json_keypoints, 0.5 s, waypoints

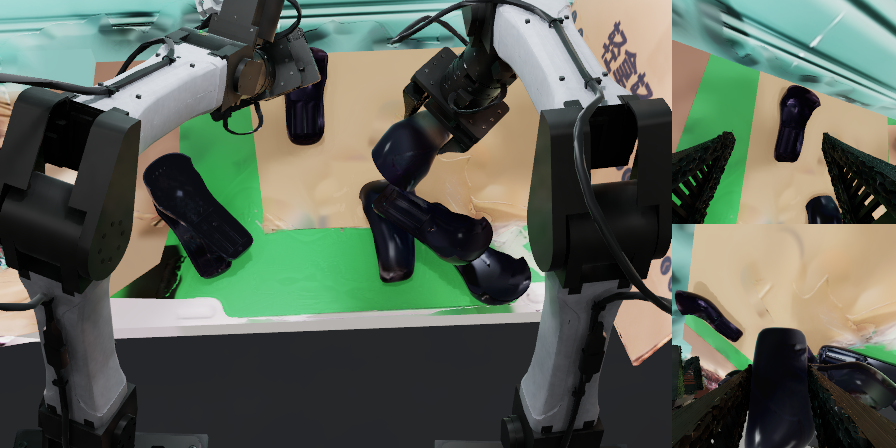R 378 -117 113, 10 34 -94, -61 -72 -33, 53. L 466 82 100, 62 -9 -78, 24 -92 30, 94. Camera -237 -23 931, 51 1 -86, 3 -100 0
{"right": {"points": [366.3, -158.1, 224.9, 400.3, -91.0, 124.6, 355.7, -143.6, 100.8]}, "left": {"points": [391.4, 92.8, 193.5, 479.3, 29.3, 117.1, 451.7, 133.9, 82.6]}}

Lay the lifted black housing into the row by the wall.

{"right": {"points": [362.1, -133.3, 207.0, 408.6, -47.5, 132.2, 378.7, -76.8, 99.1]}, "left": {"points": [339.2, 144.9, 237.7, 433.3, 61.6, 194.8, 396.4, 137.1, 118.1]}}
